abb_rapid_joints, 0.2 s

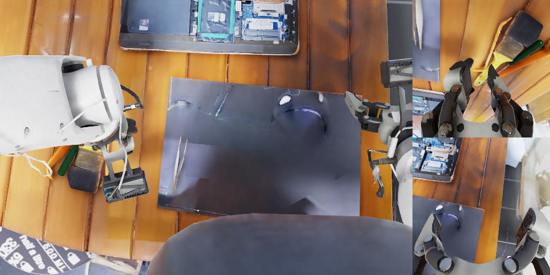R joints -88 -79 92 -127 -78 -3 63, 463 -240 150, 82 12 -56, 16 -99 3, 121. L joints -39 -65 65 -106 89 -33 13, 365 213 72, 0 0 -100, -32 95 -1, 20. Camera 171 37 953, 23 1 -97, 6 -100 0
T_ROB_R: MoveAbsJ [-87.9,-78.6,91.8,-126.9,-77.6,-3.5,63.5], vmax, fine, tool0;
T_ROB_R: g_MoveTo 120.6;
T_ROB_L: MoveAbsJ [-38.6,-65.3,64.8,-106.4,89.0,-32.7,12.7], vmax, fine, tool0;
T_ROB_L: g_MoveTo 20.4;

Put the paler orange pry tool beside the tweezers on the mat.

T_ROB_L: MoveAbsJ [-39.5,-66.9,68.7,-104.1,102.9,-25.5,21.6], vmax, fine, tool0;
T_ROB_L: g_MoveTo 21.4;
